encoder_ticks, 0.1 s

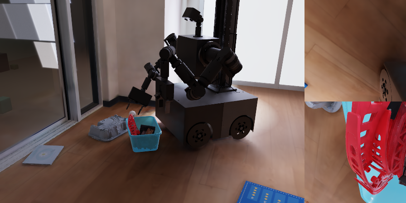R joints 144 -87 0 84 23 -72 13, 461 -79 214, 53 18 -83, -84 27 -48, 86. L joints -137 -77 115 -102 -42 136 -41, 416 404 407, 0 -1 -100, 0 -100 1, 86. Camera 944 1683 950, -32 -88 -34, -94 34 0
3689,1055,2051,3002,2305,1233,2193,86,484,1173,3354,884,1569,3601,1576,86

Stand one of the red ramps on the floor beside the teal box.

3689,1050,2050,3000,2304,1238,2196,86,484,1173,3354,884,1569,3601,1576,86
